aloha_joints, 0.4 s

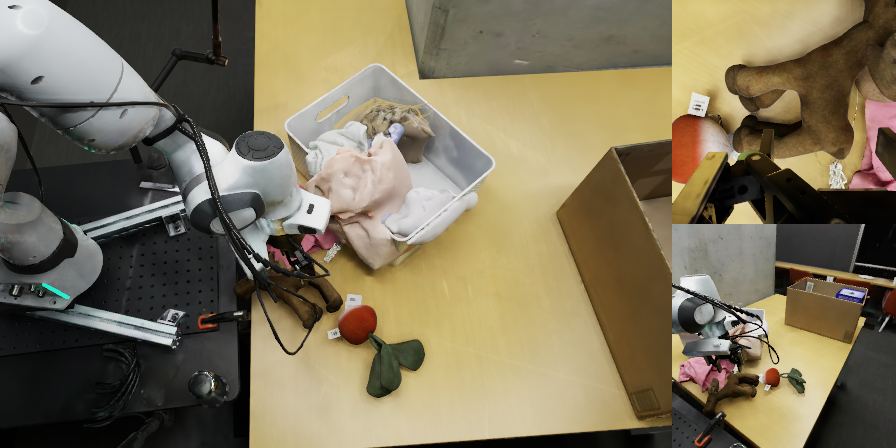R joints -4 13 -1 -145 -27 162 -8, 473 -46 106, 8 -15 -98, -46 87 -17, 76. Camera 530 -433 1041, 3 45 -89, 100 -7 0
[-0.076, 0.226, -0.020, -2.530, -0.472, 2.824, -0.138, 0.86]

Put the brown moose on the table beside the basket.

[-0.012, 0.416, -0.103, -2.472, -0.583, 2.954, -0.020, 0.85]
